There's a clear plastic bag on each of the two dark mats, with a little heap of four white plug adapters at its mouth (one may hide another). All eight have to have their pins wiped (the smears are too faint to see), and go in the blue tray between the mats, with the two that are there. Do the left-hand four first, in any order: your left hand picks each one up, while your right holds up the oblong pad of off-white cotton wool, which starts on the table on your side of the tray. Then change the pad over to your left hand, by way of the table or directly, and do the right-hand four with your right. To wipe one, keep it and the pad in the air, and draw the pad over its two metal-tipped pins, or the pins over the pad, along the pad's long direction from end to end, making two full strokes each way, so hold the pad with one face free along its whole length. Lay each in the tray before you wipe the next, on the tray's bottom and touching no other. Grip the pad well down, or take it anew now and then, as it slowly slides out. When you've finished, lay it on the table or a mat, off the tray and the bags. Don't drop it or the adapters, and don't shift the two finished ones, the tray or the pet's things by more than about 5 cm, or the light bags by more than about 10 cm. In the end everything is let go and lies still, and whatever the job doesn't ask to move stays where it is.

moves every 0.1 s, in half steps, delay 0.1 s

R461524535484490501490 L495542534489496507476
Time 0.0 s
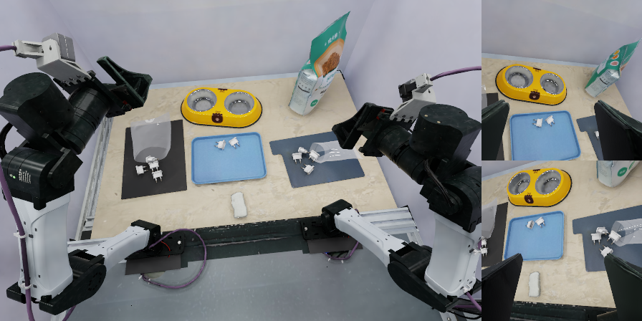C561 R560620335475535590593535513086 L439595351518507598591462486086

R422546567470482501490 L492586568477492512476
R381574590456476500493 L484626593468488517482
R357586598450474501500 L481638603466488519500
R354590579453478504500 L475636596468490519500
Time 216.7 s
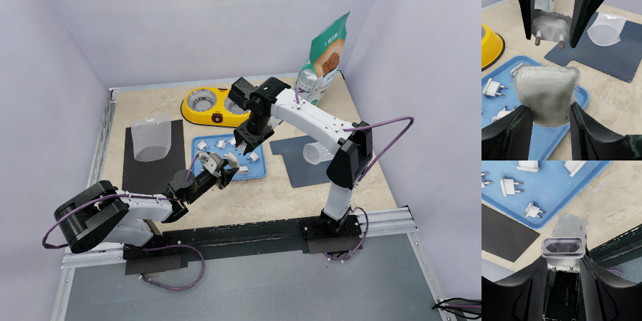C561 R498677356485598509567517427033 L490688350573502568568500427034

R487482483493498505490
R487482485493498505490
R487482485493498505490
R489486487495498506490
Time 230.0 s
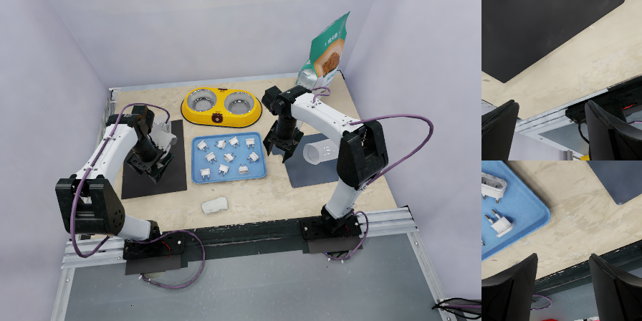C561 R528695358501600499586499450054 L418694340499600501586501448066

L500502496
L500502500
hold
hold
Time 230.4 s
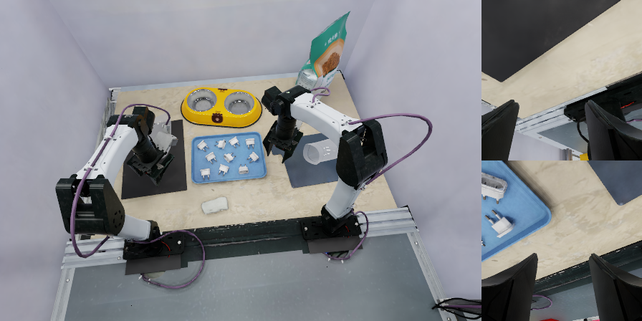C561 R528695358501600499586499450054 L418695339499600500586500448066

hold
hold
hold
hold
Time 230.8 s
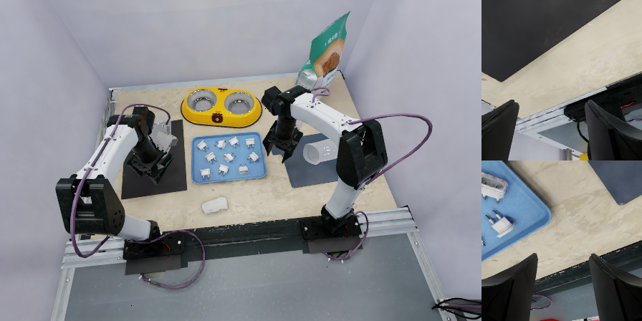C561 R528695358501600499586499450054 L418695339499600500586500448066

hold
hold
hold
hold
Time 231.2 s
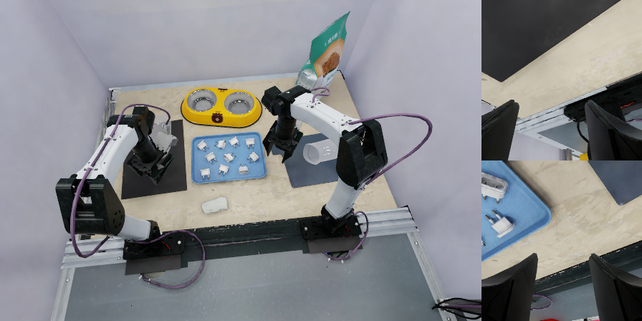C561 R528695358501600499586499450054 L418695339499600500586500448066

hold
hold
hold
hold
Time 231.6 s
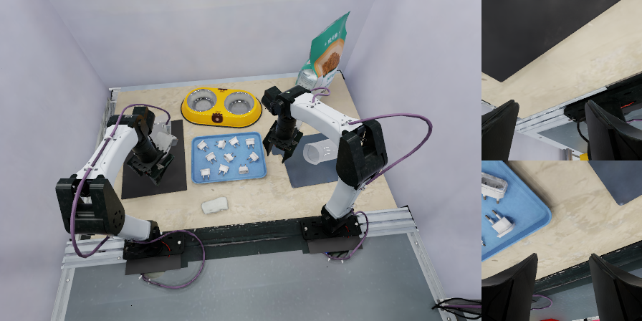C561 R528695358501600499586499450054 L418695339499600500586500448066

done
